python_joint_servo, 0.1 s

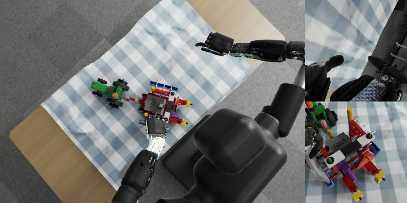R joints -54 -95 61 -100 8 11 -31, 393 -285 141, 65 32 -69, 54 44 72, 42, tips 16 18 146, -1 83 140, -2 40 81, -17 39 79, -33 39 78. L joints -148 66 -125 -127 21 28 -9, 274 105 186, 0 -4 -100, 52 -85 4, 5, tips 3 38 143, 18 69 133, 14 40 79, 28 40 75, 44 41 72. Camera 292 112 1104, 7 -7 -99, -70 -72 0
right.servo_j([-0.948, -1.654, 1.066, -1.743, 0.140, 0.198, -0.539])
right.gripper.move(0.042)
right.move_thumb(0.016, 0.018, 0.146)
right.move_index(-0.001, 0.083, 0.140)
right.move_middle(-0.002, 0.040, 0.081)
right.move_ring(-0.017, 0.039, 0.079)
right.move_little(-0.033, 0.039, 0.078)
left.servo_j([-2.586, 1.145, -2.176, -2.214, 0.358, 0.494, -0.158])
left.gripper.move(0.005)
left.move_thumb(0.003, 0.038, 0.143)
left.move_index(0.018, 0.069, 0.133)
left.move_middle(0.014, 0.040, 0.079)
left.move_ring(0.028, 0.040, 0.075)
left.move_little(0.044, 0.041, 0.072)

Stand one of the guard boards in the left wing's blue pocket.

right.gripper.move(0.048)
right.move_thumb(0.016, 0.019, 0.146)
right.move_index(-0.001, 0.082, 0.140)
left.servo_j([-2.547, 1.119, -2.185, -2.209, 0.350, 0.514, -0.125])
left.gripper.move(0.000)
